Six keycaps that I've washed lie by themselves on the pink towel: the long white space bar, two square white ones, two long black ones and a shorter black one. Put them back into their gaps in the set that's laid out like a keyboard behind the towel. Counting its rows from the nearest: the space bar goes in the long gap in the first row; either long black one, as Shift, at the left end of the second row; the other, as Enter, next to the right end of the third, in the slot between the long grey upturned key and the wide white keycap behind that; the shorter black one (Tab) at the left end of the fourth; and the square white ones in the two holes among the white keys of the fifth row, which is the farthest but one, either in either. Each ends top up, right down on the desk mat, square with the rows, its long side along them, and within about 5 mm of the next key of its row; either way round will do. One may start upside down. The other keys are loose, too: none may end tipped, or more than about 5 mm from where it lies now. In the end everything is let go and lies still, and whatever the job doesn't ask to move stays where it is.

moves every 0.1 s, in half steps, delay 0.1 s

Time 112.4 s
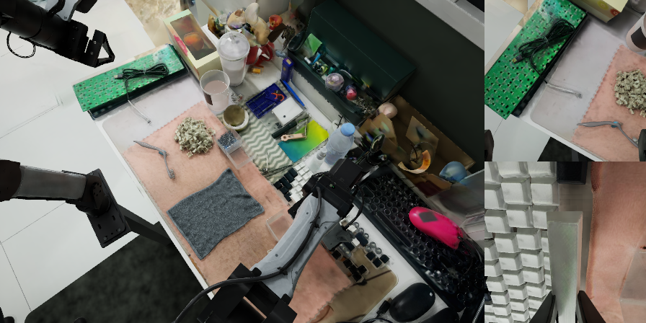C568 R542688290505599510420510441015 L420622365518588544592501460098

R499508497
R499508497
R499508497
R499508497
R499508497
R499508497
R501508498
R501506498
R500506500
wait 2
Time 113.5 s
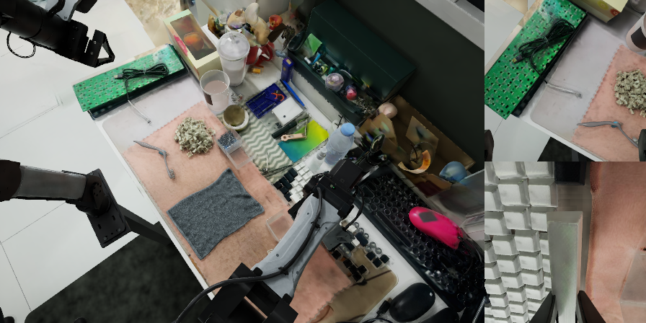C568 R542689290504599510420509441015 L420622365518588544592501460098

R501508496497500501500
R502514494494502501500
R501518491494502501500
R504520491493502500500
R505516489493502500500
R505514489493502500500
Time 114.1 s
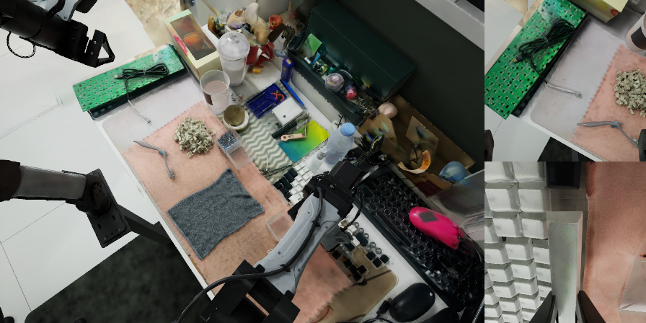C568 R542691289502600509419507441015 L420622365518588544592501460098

R507508490494502498500
R507502493
R506498494
R506498494
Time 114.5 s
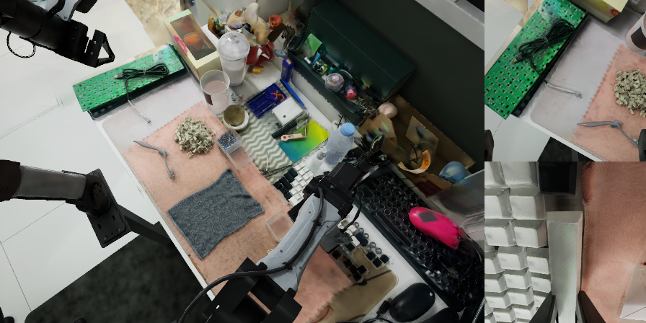C568 R542693289502600507419506442015 L420622365518588544592501460098

R506498494
R506498494
R506500494
R506498494
R506498494
R506498494
R506498494
R506498494
R506498494
R506498494
R506498494
R506498494
R506500494
R506498494
R506498494
R506498494
R506498494
R506498494
R506498494
R506498494
R506498494
R507498497
R507498497
R507498497
R506498499
